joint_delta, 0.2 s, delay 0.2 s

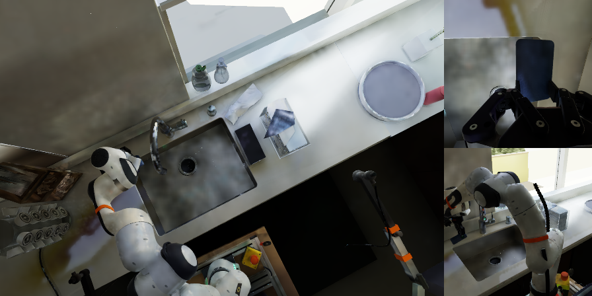R joints 27 33 -16 -96 7 128 98, 668 144 89, 2 -5 -100, 100 0 2, 49. Camera 384 -181 1332, 13 -6 -99, -44 -90 0

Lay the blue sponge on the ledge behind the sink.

R433631509660503460421460
